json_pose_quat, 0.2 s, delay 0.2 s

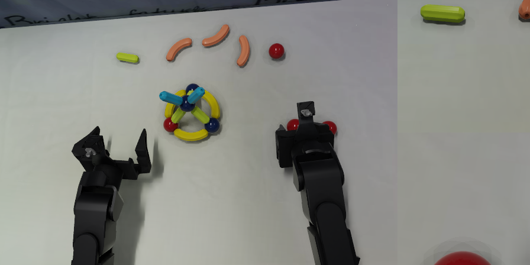R 484 -124 20, 69 15 -71, 21 -98 0, 55. L 434 240 65, 93 2 -38, 2 -100 -1, 99. Camera 288 -26 752, 23 14 -96, 10 -99 -12
{"right": {"position": [0.484, -0.124, 0.020], "rotation": [0.040, -0.921, -0.096, -0.376], "gripper": 0.055}, "left": {"position": [0.434, 0.240, 0.065], "rotation": [0.010, -0.830, -0.007, -0.557], "gripper": 0.099}}

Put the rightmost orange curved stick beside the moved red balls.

{"right": {"position": [0.491, -0.116, 0.055], "rotation": [0.039, -0.926, -0.097, -0.363], "gripper": 0.056}, "left": {"position": [0.434, 0.242, 0.066]}}
